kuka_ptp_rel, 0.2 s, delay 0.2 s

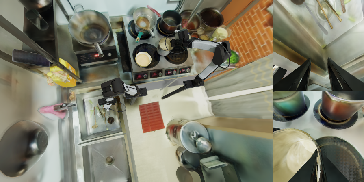R joints 24 102 65 -12 11 11, 435 -137 442, 66 10 -74, 16 -99 1, 8. L joints 96 119 35 -2 7 -49, -6 551 218, 11 8 -99, 57 81 13, 44. Camera -185 423 1288, 21 -13 -97, -19 -98 9

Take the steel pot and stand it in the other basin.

R: GRIP(0.0)
L: PTP_REL {A1 -3.91, A2 -6.38, A3 -2.24, A4 -3.04, A5 -0.32, A6 1.72}
L: GRIP(44.7)
